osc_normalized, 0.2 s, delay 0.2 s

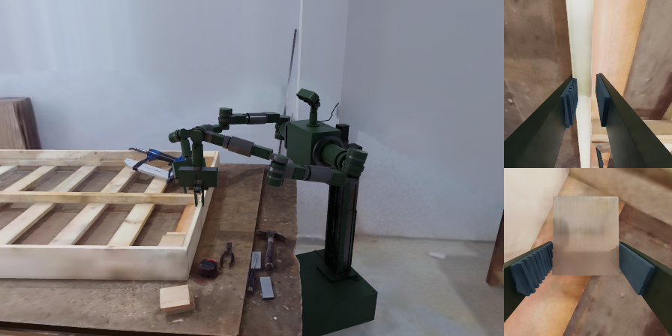R 634 6 56, -4 43 -90, 100 8 -1, 70. L 661 274 119, 1 -1 -100, 93 -36 1, 19. Camera 944 1677 788, -32 -88 -34, -94 34 0

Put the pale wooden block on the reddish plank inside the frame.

[0.001, -0.001, -0.006, 0.000, 0.000, 0.000, -0.91, -0.005, 0.006, -0.001, 0.000, 0.000, 0.000, 0.10]
